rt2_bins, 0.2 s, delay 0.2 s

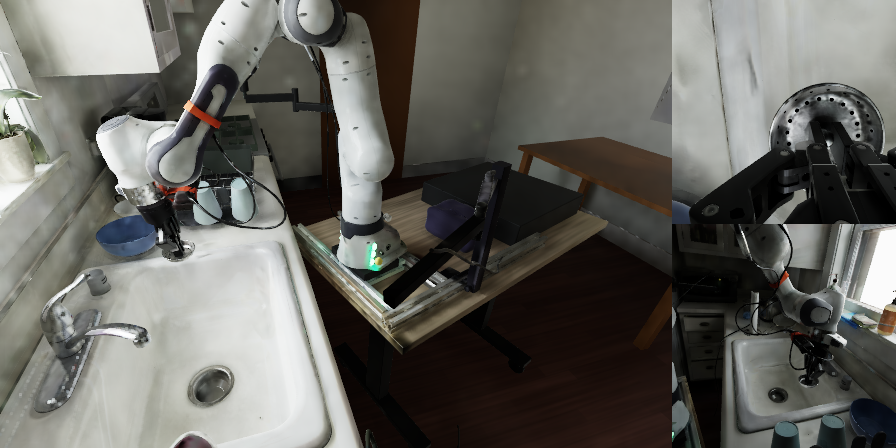R 470 -163 88, -16 -5 -99, 37 92 -11, 12. Camera 541 676 605, -48 -71 -51, -83 56 0

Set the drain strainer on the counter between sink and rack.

0 125 108 130 126 129 129 255
